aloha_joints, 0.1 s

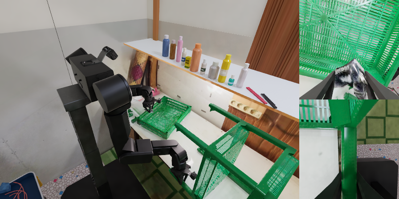R joints -5 -1 -25 -76 1 -66 62, 242 -423 17, -13 -38 -92, -99 1 14, 22. L joints 25 -18 -36 84 31 -26 -85, 409 99 128, 9 -16 -98, -85 -53 1, 50. Camera -181 -690 900, 49 66 -56, 80 -59 0
[0.428, -0.314, -0.624, 1.472, 0.539, -0.453, -1.483, 0.50, -0.095, -0.011, -0.435, -1.321, 0.013, -1.156, 1.078, 0.22]

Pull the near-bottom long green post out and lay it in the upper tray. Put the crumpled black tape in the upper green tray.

[0.432, -0.256, -0.677, 1.426, 0.478, -0.426, -1.467, 0.47, -0.087, -0.010, -0.421, -1.332, -0.003, -1.170, 1.074, 0.18]
